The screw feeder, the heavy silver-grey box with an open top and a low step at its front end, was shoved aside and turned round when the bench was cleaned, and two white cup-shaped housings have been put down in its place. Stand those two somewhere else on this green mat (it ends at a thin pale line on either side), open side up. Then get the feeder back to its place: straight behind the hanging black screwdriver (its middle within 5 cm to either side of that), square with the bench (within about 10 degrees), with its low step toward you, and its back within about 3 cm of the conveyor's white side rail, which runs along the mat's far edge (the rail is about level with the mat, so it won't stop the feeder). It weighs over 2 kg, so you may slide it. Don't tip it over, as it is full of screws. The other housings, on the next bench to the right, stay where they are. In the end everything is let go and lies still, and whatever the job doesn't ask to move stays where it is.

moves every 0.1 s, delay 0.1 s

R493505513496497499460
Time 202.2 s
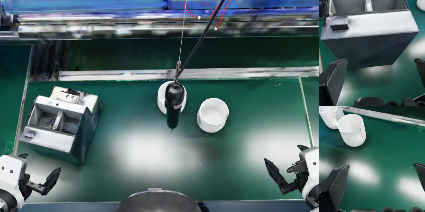C569 R569681289470557577594504534082e571680230 L434684285533558574592497461082e435684224

R487510525492494499460
R481515536488492497474
R478520540485491495493
R476521539484490492500
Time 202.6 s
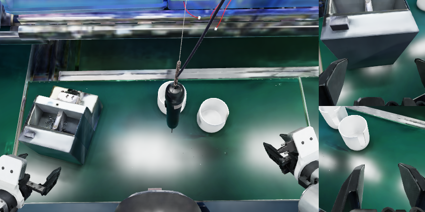C569 R563683301464565567590504544041e575677241 L434684285533558574592497461082e435684224

R475522537484489491500
R473521535484489490500
R470521534484489489500
R467522533484490488500
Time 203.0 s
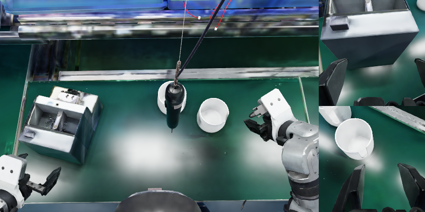C569 R554688317464578550583503556041e575670261 L434684285533558574592497461082e435684224

R465522532485491487500
R470520527487493488500
R476517522490496490500
R489509514495498493500
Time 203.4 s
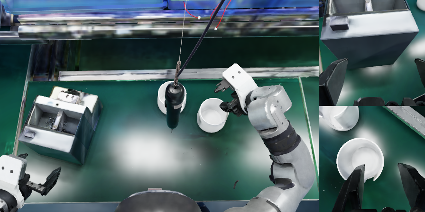C569 R541696327470590531577504564041e568664277 L434684285533558574592497461082e435684224

R497502508499499497500e495492507
R501496505
R496493504
R495491505503499501500
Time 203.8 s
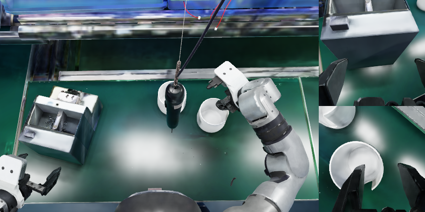C569 R542698328473592529577503563041e565663280 L434684285533558574592497461082e435684224

R496491505503499501500
R497493503
R498496502
R499497502
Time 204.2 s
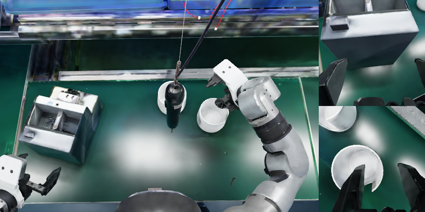C569 R541696329472591530577502564041e565662280 L434684285533558574592497461082e435684224

R500497501
R500499501
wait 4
R500509501
R499519501
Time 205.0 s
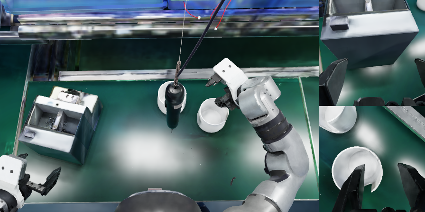C569 R541696329471591531577502564041e565663280 L434684285533558574592497461082e435684224

R500526501
R501527503
R502525504
R502524504
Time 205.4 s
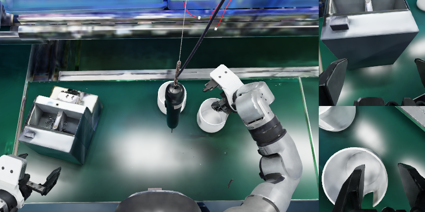C569 R540705330470591530576503564041e564668279 L434684285533558574592497461082e435684224

R503515502
R503507501
R503502500
R502502500
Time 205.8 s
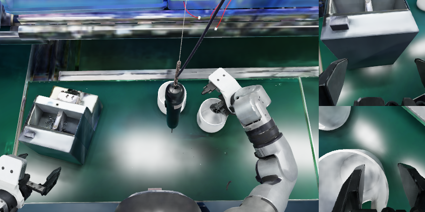C569 R540709330471590531576503564041e563670278 L434684285533558574592497461082e435684224

R502503499
R502502499
R501502499
hold
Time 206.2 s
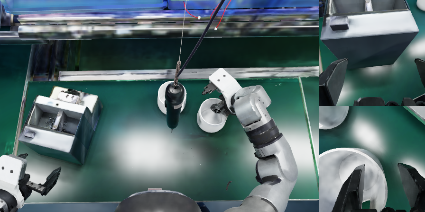C569 R540709330471591531577502564041e563670278 L434684285533558574592497461082e435684224

R500501500500500499460
R500500500500500500460
R500500499500500500475
R500500499500500500492
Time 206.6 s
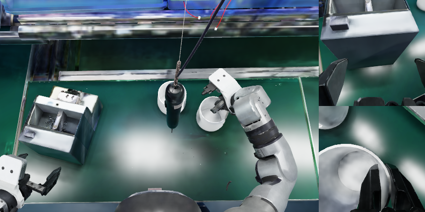C569 R540709330472591531577502564009e563671278 L434684285533558574592497461082e435684224

R501500500500500500492
R501500500500500500492
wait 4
R501489500
R501478500
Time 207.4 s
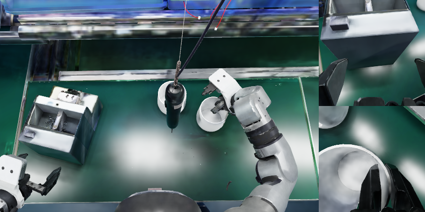C569 R541707330472591532577501564009e564669278 L434684285533558574592497461082e435684224

R517477500500503500492
R531484498499506501492
R546491498499509501492
R550494499499510502492
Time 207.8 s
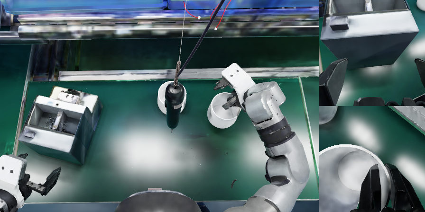C569 R552702330476591533581500558009e568665276 L434684285533558574592497461082e435684224

R553497498499510502492
R554499497500510502492
R551501496501509502492
R548503496501508502492
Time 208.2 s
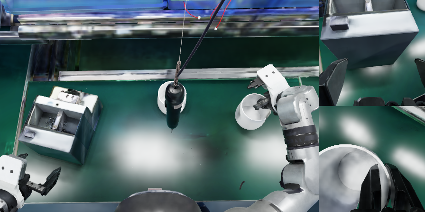C569 R574702327480591536589501546009e573661271 L434684285533558574592497461082e435684224

R539504498501506501492
R533505498501504500492
R521503498
R511501499
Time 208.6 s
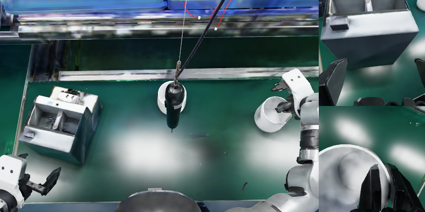C569 R583703326481591537591502542009e574661270 L434684285533558574592497461082e435684224

R504499500
R502499500
hold
hold
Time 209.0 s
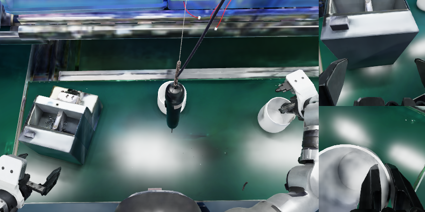C569 R584703326481591538591501542009e574661270 L434684285533558574592497461082e435684224

hold
R501506499
R501513499
R500516500
R499515501
R500509500
R500505499
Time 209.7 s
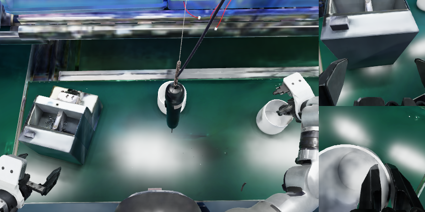C569 R584708326481591537591501543009e574662270 L434684285533558574592497461082e435684224

R500502500
hold
hold
hold
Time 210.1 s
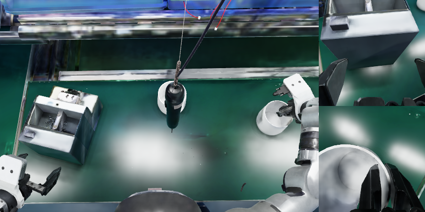C569 R584709326481591537591501542009e574663270 L434684285533558574592497461082e435684224

hold
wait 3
R500500499500500501532
R500500499500500500532
R500501499500500500523
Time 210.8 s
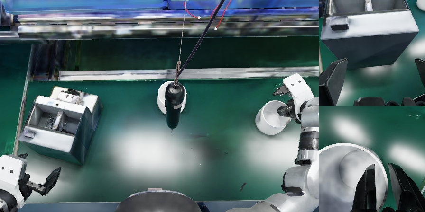C569 R584709326481591538590501543037e574663270 L434684285533558574592497461082e435684224

R500500500500501500505
hold
hold
hold
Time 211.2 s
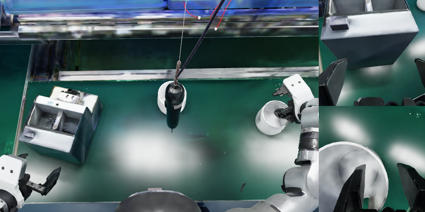C569 R584709326481591538591501542039e574662270 L434684285533558574592497461082e435684224

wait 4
R501487499
R502473497
R489462497501500502500
R474460498501500503500
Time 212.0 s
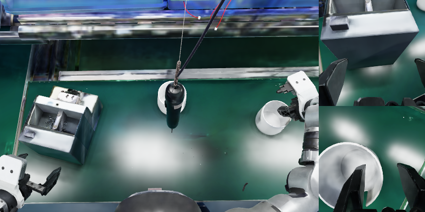C569 R584701326482590539591500541039e575660270 L434684285533558574592497461082e435684224

R453470502502500505500
R442480505503501506500
R437489509503503506500
R438490513503504505500
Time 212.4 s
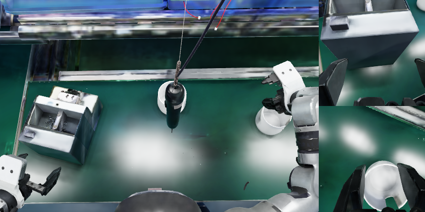C569 R565693328476588542591505541039e573659272 L434684285533558574592497461082e435684224

R441495515501504503500
R444499516500504500500
R438506510496503500500
R433513506494502500500
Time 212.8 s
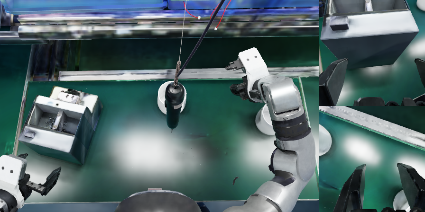C569 R541691337479586546593504536039e562660283 L434684285533558574592497461082e435684224

R435513503493502498500
R439511503494502496500
R449508502496502496500
R459506502497503496500
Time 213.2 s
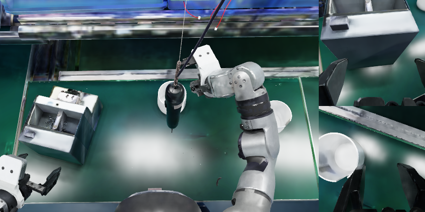C569 R522695338482590540593503536039e550660290 L434684285533558574592497461082e435684224

R477503502499502498500
R490500502e494494502
R498499501e501495501
R496499500
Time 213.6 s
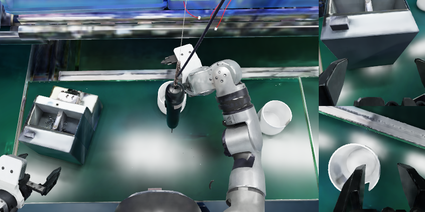C569 R518696339486591539594501533039e544660291 L434684285533558574592497461082e435684224

R494499499
R496498500
R497498500
R497499500
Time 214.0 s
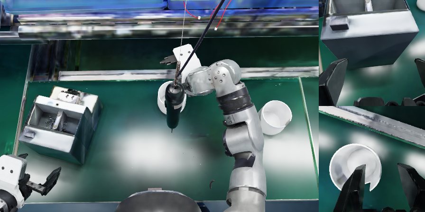C569 R516696339485591539594501534039e544659291 L434684285533558574592497461082e435684224

hold
hold
hold
hold
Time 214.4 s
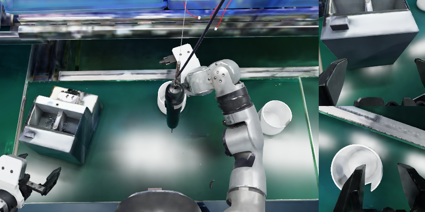C569 R516696339484591539594501534039e544660291 L434684285533558574592497461082e435684224

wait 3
R500509501
R500518503
R502526504
R504530504
R503528504
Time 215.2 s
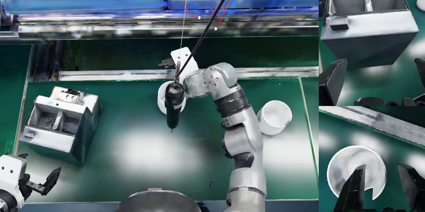C569 R515703340483591539594503535039e544662291 L434684285533558574592497461082e435684224

R503525505
R504517503
R505510502
R504505500
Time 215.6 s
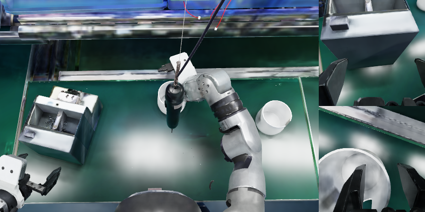C569 R515708341483590540594502535039e544664290 L434684285533558574592497461082e435684224

R504504500
R504503500
R504503500
R503502500
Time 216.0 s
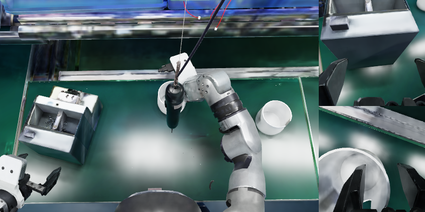C569 R515709341484590539594501535039e544664290 L434684285533558574592497461082e435684224

R503502500
R502501500
hold
hold
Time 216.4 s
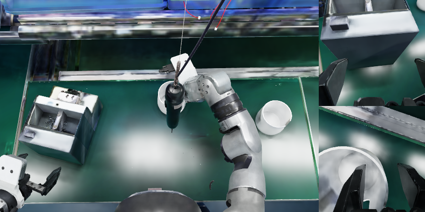C569 R516709341485591539594501534039e544664290 L434684285533558574592497461082e435684224

R500500500500501500460
R500500500500501500460
R499500500500500500476
R499499500500500500492
